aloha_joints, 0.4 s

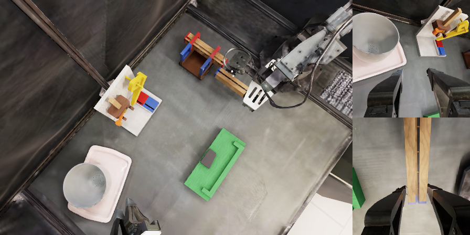R joints -9 -22 52 0 58 79, 36 -268 82, 1 1 -100, 3 -100 -1, 28. L joints -13 -25 48 61 70 -138, 121 203 199, 76 -33 -56, -6 -90 44, 36. Camera 97 35 766, 12 -14 -98, -77 -64 0
[-0.229, -0.437, 0.843, 1.066, 1.221, -2.408, 0.56, -0.160, -0.391, 0.911, -0.007, 1.017, 1.386, 0.43]

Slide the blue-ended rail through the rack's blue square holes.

[-0.229, -0.437, 0.843, 1.066, 1.221, -2.408, 0.57, -0.248, -0.351, 0.883, -0.016, 1.006, 1.300, 0.00]
